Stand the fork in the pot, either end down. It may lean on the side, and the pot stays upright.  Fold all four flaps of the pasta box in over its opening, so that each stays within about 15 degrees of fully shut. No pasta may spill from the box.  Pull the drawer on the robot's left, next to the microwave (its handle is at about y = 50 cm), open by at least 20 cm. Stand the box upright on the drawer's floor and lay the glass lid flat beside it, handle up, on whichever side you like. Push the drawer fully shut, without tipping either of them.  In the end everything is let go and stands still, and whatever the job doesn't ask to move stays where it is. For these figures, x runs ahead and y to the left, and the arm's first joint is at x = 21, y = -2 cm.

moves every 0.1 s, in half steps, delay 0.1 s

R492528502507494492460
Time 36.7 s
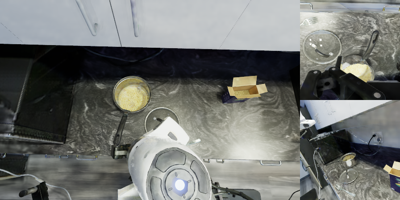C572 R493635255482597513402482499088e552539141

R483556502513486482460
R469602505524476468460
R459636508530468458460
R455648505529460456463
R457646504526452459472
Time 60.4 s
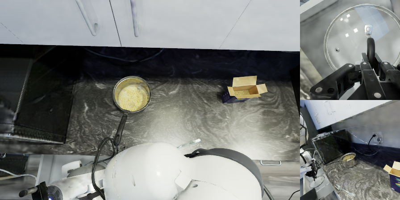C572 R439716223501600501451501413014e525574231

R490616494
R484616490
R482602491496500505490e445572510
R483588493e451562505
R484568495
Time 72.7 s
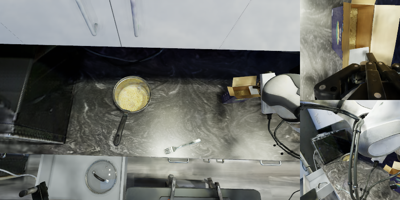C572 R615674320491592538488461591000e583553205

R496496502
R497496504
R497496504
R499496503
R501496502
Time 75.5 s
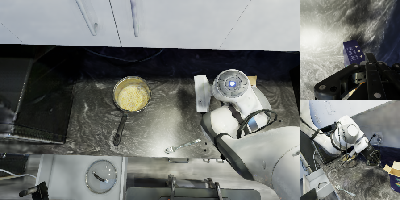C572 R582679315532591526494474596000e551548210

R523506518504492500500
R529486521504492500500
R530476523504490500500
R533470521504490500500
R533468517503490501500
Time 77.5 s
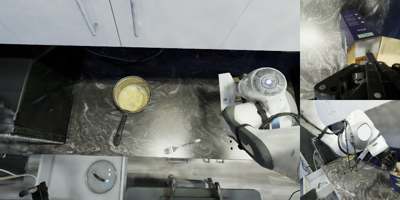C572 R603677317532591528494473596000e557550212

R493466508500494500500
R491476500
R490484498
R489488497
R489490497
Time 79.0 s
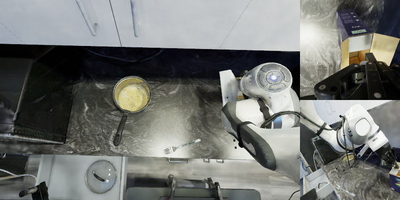C572 R602672318531591528491473596000e557548210

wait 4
R523498488506492495500
R544494473512486489500
R556496447512482485500
R552498426511484486500
R529500416506488490500
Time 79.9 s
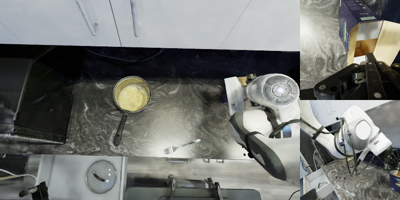C572 R609672314534587534483470594000e558547208

R508500415503492492500
R493508443503496496500
R487518471
R490536494
R496552506
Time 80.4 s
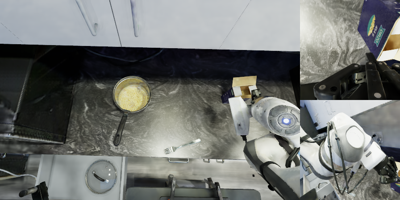C572 R612674302536586537477470593000e557545204

R502552517
R506548524
R508526538
R509504549502498495500
R509486556504498494500
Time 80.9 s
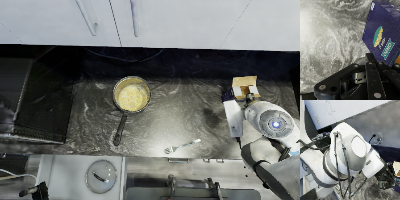C572 R610681301535586536478470593000e554549211

R511476553
R514470545
R512466541
R510466537
R509466536
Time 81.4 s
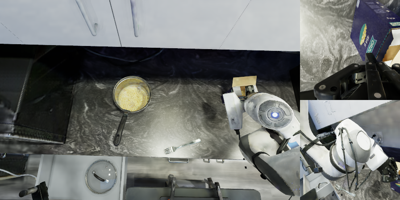C572 R609678308535585538477468592000e556549212

R509476536
R508484537
R508492538
R508498541
R509514536
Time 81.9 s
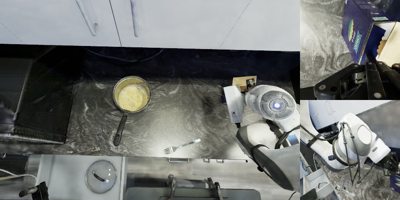C572 R609675313535585539477467592000e557549210

R509530531
R512542523
R511548521
R509536522
R509528522
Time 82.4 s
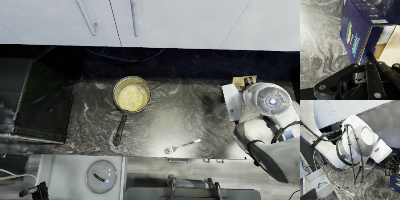C572 R609677315535586538477469592000e557550213

R509528518
R508528516
R507494514
R507460514
R507460514
R508464512
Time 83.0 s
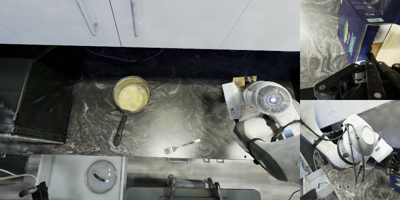C572 R609675317535585539477468592000e558550213

R507478505
R506492504
R505500502
R504502500
R504502503
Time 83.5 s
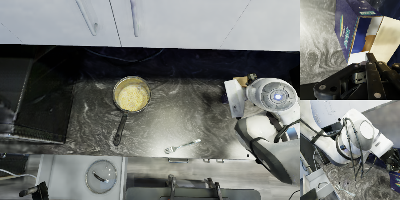C572 R610672318536585539477468592000e558549210

R505500504
R505498504
R503498505
R502500504
hold
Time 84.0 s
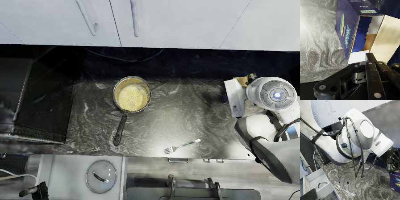C572 R610672318537585538477469592000e558549211

hold
hold
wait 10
R494494514496504488500
R488490524494506476500
R479480542490512458500
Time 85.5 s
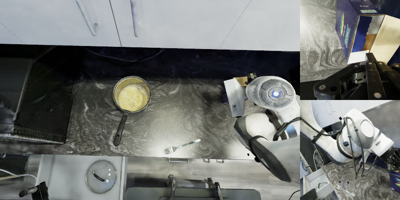C572 R610672318539585536476471593000e556549212

R472474555490516445500
R471472567484520438500
R474474572483524437500
R479480574478530444500
R484490574474538453500
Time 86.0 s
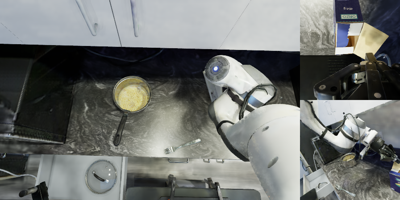C572 R603668325564573523479488597000e543553217

R484502569470546464500
R484510569466550473500
R488514565470544482500
R495518561475536486500
R505530549484522490500
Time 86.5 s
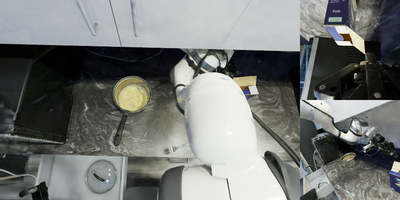C572 R597666333581557485510512599000e532576234

R510538537492512493500
R513556525498504496500
R511564517
R508552507
R508536503
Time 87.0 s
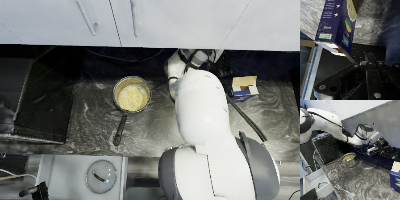C572 R597675337581554476517518597000e533593242

R508506494
R507482487506502499500
R508466476507500501500
R509454464507500501500
R508446455506500499500
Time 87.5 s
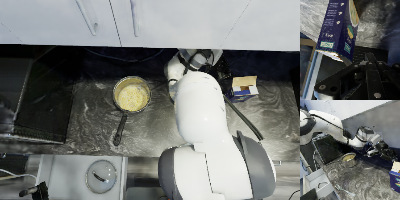C572 R597679335581553474518519596000e533595243

R508442453506498499500
R507450449506498499500
R509462444506496499500
R512480440508496498500
R512494435508496498500
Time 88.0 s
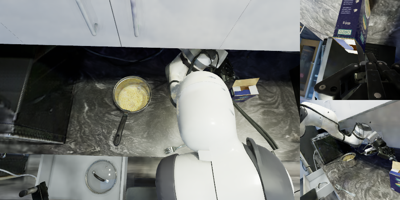C572 R597672328580553473519520596000e532584239

R511506438506496499500
R510514441506496499500
R511520452506496499500
R510522459508496498500
R511522474508496498500
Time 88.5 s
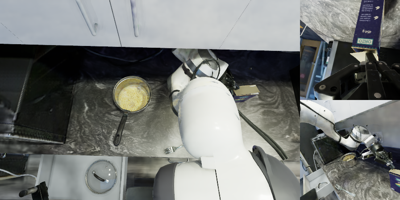C572 R598676318580553473520520596000e530578235

R508528480507496501500
R507528483505496502500
R508528485505498502500
R507528483505498502500
R507528483505498502500
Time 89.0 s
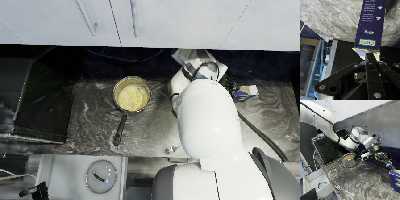C572 R598676317581552474519519596000e530576234

R507494483505498502500
R507460483505498502500
R508460485505498502500
R508462489505498502500
R506472490
R506480490
R506484490
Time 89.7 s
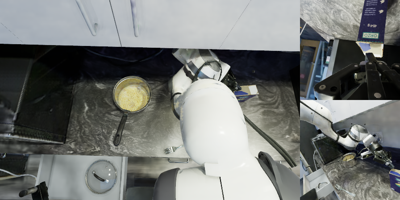C572 R598673316581553474519517597000e530574232

R507486492
R506486495
R505490497
R503494501
hold
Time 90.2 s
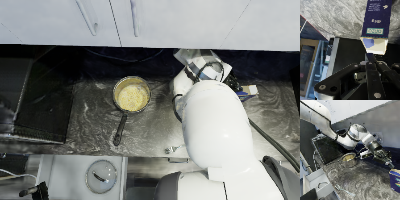C572 R599671315581553475519518597000e530572231

hold
R501504502
R501504502
hold
hold
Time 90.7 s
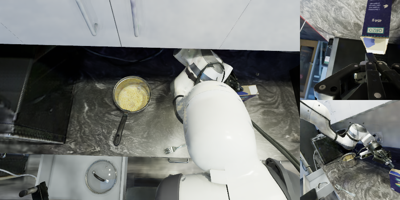C572 R599671315581553476518517597000e530571231

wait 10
R500500504
R500498504
R500498504
hold
hold
hold
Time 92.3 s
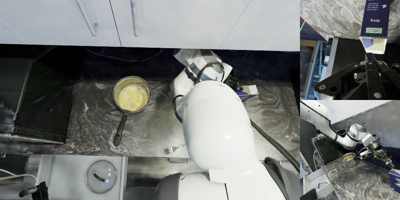C572 R599671315581553476518516597000e530571231

hold
hold
R499500498500500500540
R499500498500500500540
R497504499503494505540
R497506499508488512540
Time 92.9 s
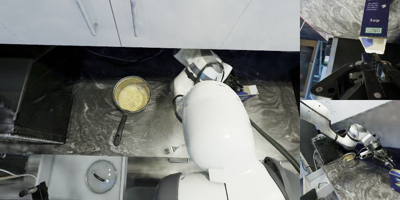C572 R599671316581553476518516597016e530571231

R496510500515478520540
R492512493520470526540
R492514484521468532540
R490518476522468538531
R500530473517476543523
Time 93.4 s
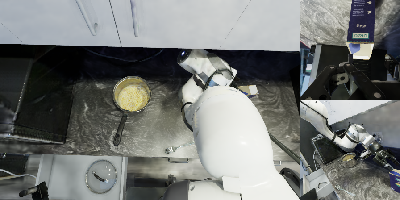C572 R600675321578562495501508600060e533566228

R512542471512482545514
R523548475506488542505
R526552480500492538500
R517548485499496528500
R509542491499498521500
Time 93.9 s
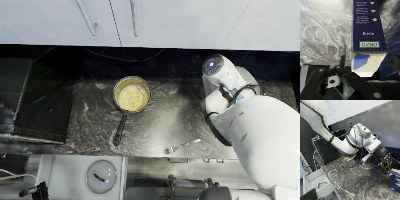C572 R606683319563577505491500600078e542561225

R495530494498498514500
R486524494498498510500
R483516498497498508500
R485510497499498507500
R487506497499498507500
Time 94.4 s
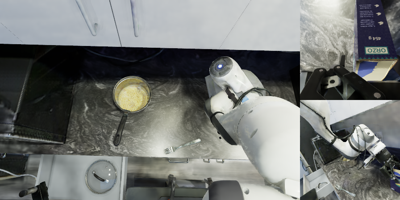C572 R608687318560580505491500600078e545562226

R490506498499498507500
R492506497499498507500
R494504496
R497500495
R497498495
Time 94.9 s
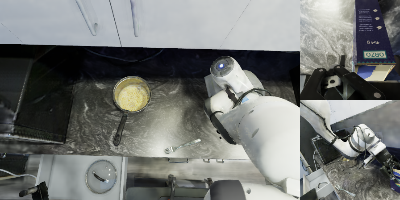C572 R607688318557582506490500600078e546562226

R497498495
R495496496
R495496496
R498496496
R498496496
R501496497
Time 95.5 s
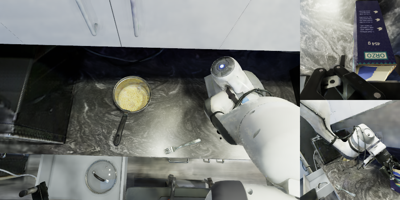C572 R607688318557582506490500599078e546561226

hold
hold
hold
hold
hold
R501500502499500498460
